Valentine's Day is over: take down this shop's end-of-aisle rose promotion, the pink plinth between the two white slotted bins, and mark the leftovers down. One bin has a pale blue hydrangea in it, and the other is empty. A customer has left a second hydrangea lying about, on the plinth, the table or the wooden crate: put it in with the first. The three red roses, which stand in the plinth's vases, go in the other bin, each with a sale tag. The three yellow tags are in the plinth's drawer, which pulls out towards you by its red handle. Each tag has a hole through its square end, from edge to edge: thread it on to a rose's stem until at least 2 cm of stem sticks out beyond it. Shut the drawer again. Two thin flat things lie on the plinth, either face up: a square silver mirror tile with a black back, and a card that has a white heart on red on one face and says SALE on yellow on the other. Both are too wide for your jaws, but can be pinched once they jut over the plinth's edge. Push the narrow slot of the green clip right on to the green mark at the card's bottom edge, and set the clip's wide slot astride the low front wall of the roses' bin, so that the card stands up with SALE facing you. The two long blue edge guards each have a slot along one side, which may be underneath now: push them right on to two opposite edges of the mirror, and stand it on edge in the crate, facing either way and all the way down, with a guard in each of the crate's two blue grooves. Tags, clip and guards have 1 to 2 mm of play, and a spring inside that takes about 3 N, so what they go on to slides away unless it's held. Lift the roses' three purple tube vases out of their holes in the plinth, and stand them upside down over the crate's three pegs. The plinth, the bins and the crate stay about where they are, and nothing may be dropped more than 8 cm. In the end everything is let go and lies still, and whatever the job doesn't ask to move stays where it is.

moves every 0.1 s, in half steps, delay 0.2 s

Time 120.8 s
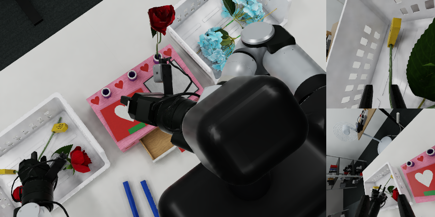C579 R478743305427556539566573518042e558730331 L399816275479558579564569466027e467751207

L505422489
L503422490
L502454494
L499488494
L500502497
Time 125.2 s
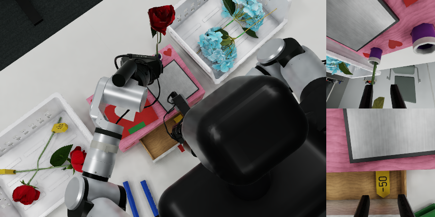C579 R518821300482595526583500556042e575741326 L490792348524577560404511524027e459739247

L507502500502506507500e498496506
hold
hold
hold
hold
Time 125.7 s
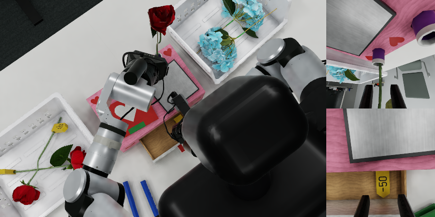C579 R518821300482595526583500556042e575741326 L492792349522577559405504531027e460737250

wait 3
R496510505 L505504511
R491518508 L507508520
R492522511501498498500 L512510524
R491522508 L514510525
R494524508 L514510525
R494524505 L514510525498502499500
R498526503 L513510522
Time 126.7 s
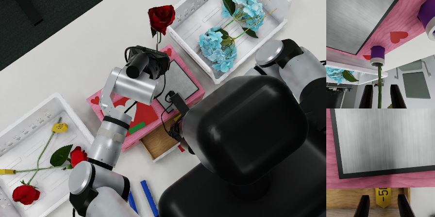C579 R516826303482595526582500557042e574742325 L494794354522577560405503531027e463736254

R497526500 L512510524
R500526500 L509506514e506484522
R498526499 L506502505e496486512
R501516498498498499460 L497500500499500502473
R501504498498498499460 L498502499497500500473
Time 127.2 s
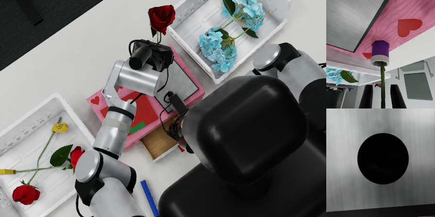C579 R516833304482595526582500557042e573743323 L496796359523577559405504532027e466734259

R500500500500500500473 L498502499497500500487
R500500500500500500474
R500500500500500500474
hold
R501454498 L500456503
R501408498 L501412508
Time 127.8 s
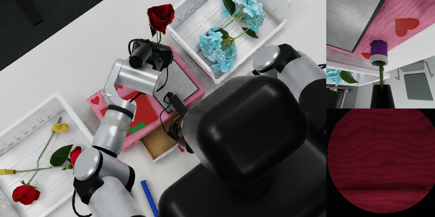C579 R516833303482595525582500557028e574742324 L496796359523578558405504532004e464732261

R496390505499502504490 L500388517
R502394511500502507490 L497390518
R502414531496506519490 L495408516
R499432552492512531490 L497426515
R508442568491514533490 L497436510
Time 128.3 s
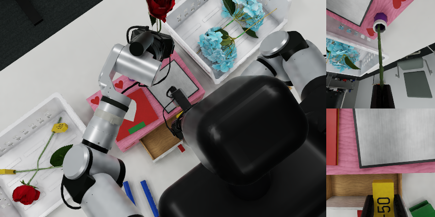C579 R516809304476595522582507556028e580735331 L496774361523579557405504532004e460726263

R510444567492514531490 L498436509
R510448567493514530490 L495440496508494489496
R511452560493512527490 L490442483513490479496
R510456557494510525490 L482454467512488474496
R508458553495510524490 L483456463512486469496
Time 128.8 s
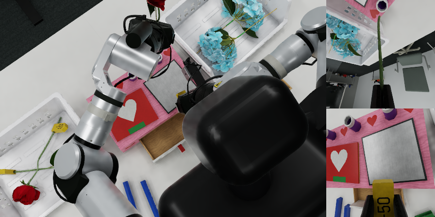C579 R516795318452586518582537545028e600722339 L496759360526575561405510529004e455723261

R509460551495510521490 L482460460514484468496
R507460548493510522490 L482460457514484468496
R508458550495510524490 L482458457514484468496
R509460549495510524490 L481458459514484468496
R509462549493510522490 L481458459514486468496
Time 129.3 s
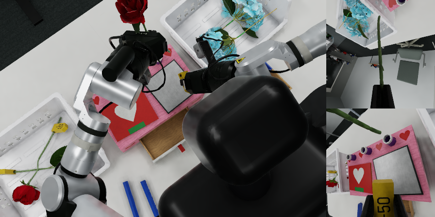C579 R517784330435574517574557535028e614711339 L492748350536558573408535518004e449731245

R509464549495510521490 L482460457514486468496
R509462549495510521490 L482460457514484468496
R510462547493510522490 L482460457514484468496
R510480530496506512490 L486476475509490482496
R507500510 L493494492502496497496
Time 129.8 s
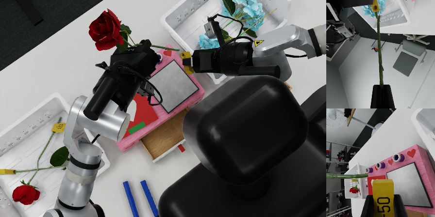C579 R517772341421558519561575525028e623704336 L488737339540536584420559512004e448737230

L497496500e491492498
L500494500e491492498
L500496500
L500496500
hold
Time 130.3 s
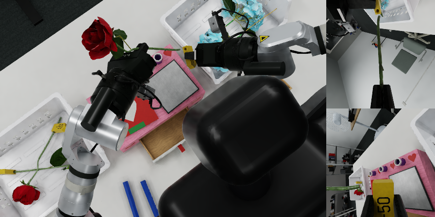C579 R518772343421558519561575524028e626703335 L488736338539535585421560511004e448738226

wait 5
R494498498505494506490
R486494495509490512490
R491496496504494508490
R492492494
R491488496
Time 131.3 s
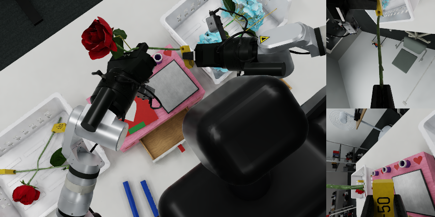C579 R516771342417553517556577529028e626705334 L488736338539535585421560511004e447738226

R488484493
R489482495
R492486497
R492488497
R490486493
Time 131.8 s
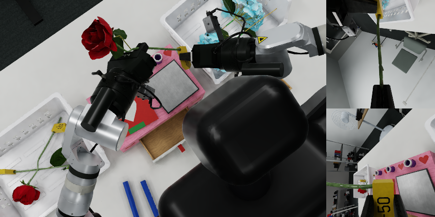C579 R514768341417553517556578529028e625704335 L488736338539535585421560511004e447738226

R489482492500502497490
R488482493
R486480492500500500490
R486480492498500499490
R489480492
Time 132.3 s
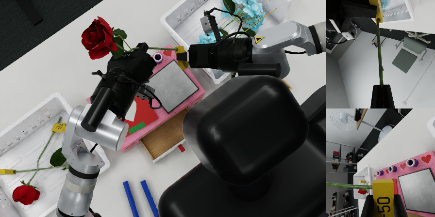C579 R511765340418555519558577528028e622703337 L488736338539535585421560511004e447738226

R486478492500500500490
R488482493500502497490
R485482494
R485480494498502499490
R486482495498502496490
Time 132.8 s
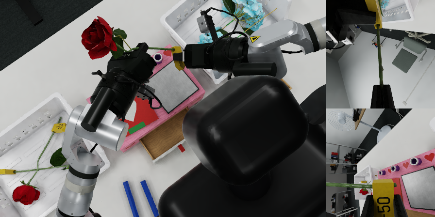C579 R509761338420557519560576526028e619701340 L488736338539535585421560511004e447738226

R485480494
R482478494500502500490
R488484496
R492492497
R498496499
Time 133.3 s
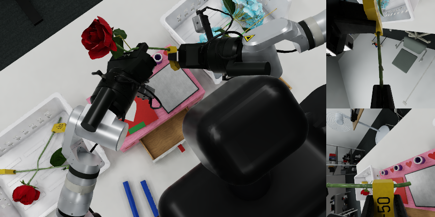C579 R506758337422560520563574523028e616701342 L488736338539535585421560511004e447738226

hold
hold
R499498502500500500516
R499498502500500500516
R500498500500500500513
hold
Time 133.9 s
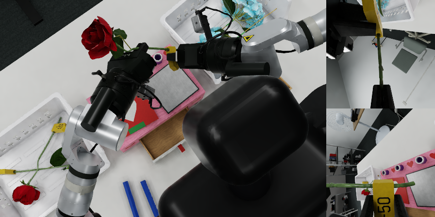C579 R505757337422559520563574523041e616700342 L488736338539535585421560511004e447738226

hold
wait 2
R530476492
R562450483
R548468493
R520496503
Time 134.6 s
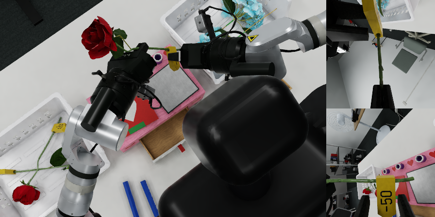C579 R511751335421559519562575522042e618696341 L488736338539535585421560511004e447738226

hold
hold
hold
L471478482496504512496
L443454463491508523496
L422434460492510531496
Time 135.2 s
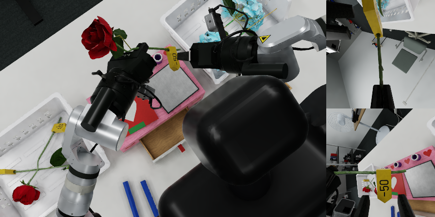C579 R513751335422560520563574523042e622690340 L486736337539538584420558511004e444734225

L424436459491510533496
L424438459492508531496
L426436458492508531496
L453460476494504518496
L482482497
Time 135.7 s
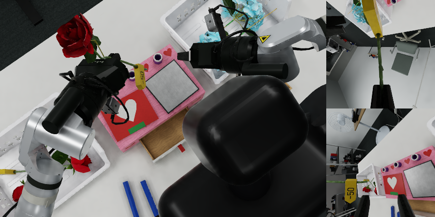C579 R513751335422559520563574523042e622690340 L468722325534556575408536515004e432717222

L498498499
hold
hold
L494504501500500503496e500500500
L478520506501500508496e500502497
L457544511500498517496e502504494
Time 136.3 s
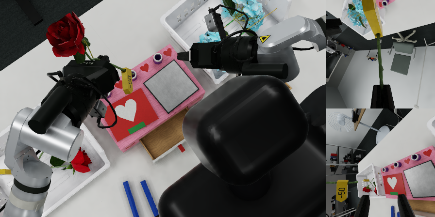C579 R513751335422559520563574523042e622690340 L466720325533557575407533516004e430712220

L436568513497496525496e502506491
L420590508494498532496e503506490
L402610498489498539496e503508485
L391628487484500545496e503510482
L382640471481506553496e504510481
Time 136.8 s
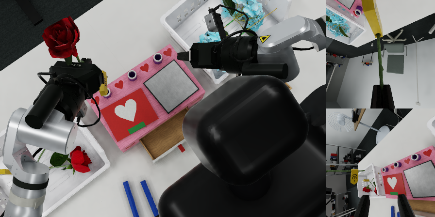C579 R513751335422559520563574523042e622690340 L448738327516566573401508515004e430714218

L381648450474510555496e505512479
L380652430469514556496e507512478
L384648415466520557496e505510476
L388640398461524556496e505508476
L397628387458526551496e507508478
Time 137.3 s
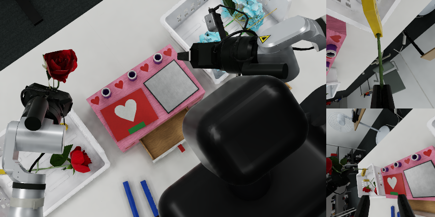C579 R513751335422559520563574523042e622690340 L417775314485581557413462532004e431717213

L408612385457528545496e505508479
L421592388459528539496e504506481
L434574397462528534496e506506482
L446558411468524526496e503504485
L462540433476516519496e503502490
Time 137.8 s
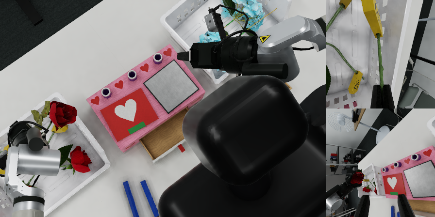C579 R513751335422559520563574523042e622690340 L394801286461586533447450568004e433718209

L478522459485510511496e502502494
L492508484495504504496e500500497
L498502496
hold
hold
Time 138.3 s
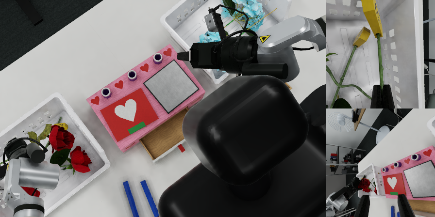C579 R513751335422559520563574523042e622690340 L389807277456586526457454578004e433719207

hold
L498510499497500508496
L498520499493500512497
L506528499493500512497
L503528500494500515497
L503528500492500514497
